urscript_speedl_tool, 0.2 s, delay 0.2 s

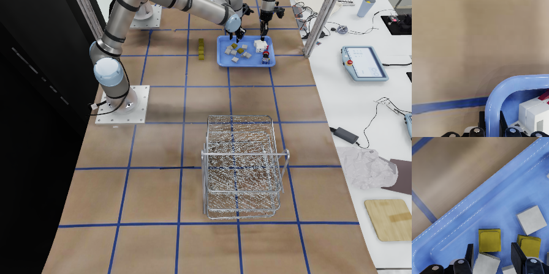R 165 928 1193, 9 99 10, 77 -1 -63, 45. L 343 967 1249, -1 96 -26, -2 -26 -96, 16. Camera 988, -1 87 49, 100 1 0

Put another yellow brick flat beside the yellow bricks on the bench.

speedl(in_tool([-0.003, -0.001, 0.043, 0.00, 0.00, 0.00]), a=5) # right
rq_move(123) # right
speedl(in_tool([0.000, 0.000, 0.000, 0.00, 0.00, 0.00]), a=5) # left
rq_move(254) # left
